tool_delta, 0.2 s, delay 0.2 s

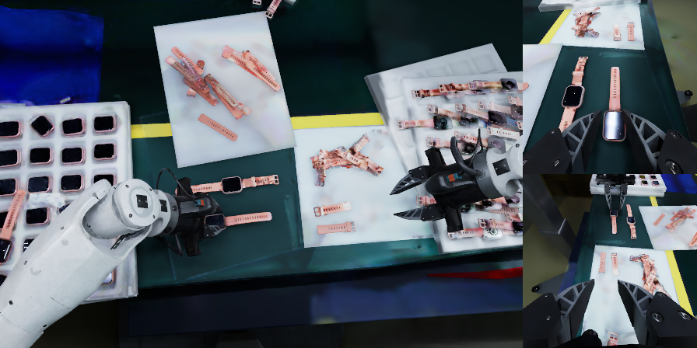R 310 714 169, -56 82 -9, -16 0 99, 36. L -40 818 154, 58 81 10, 18 -1 -98, 31. Camera 851, 6 95 29, 100 -6 0

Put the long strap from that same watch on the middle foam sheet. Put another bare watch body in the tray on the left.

R500500500500500500501 L486504490499498502501
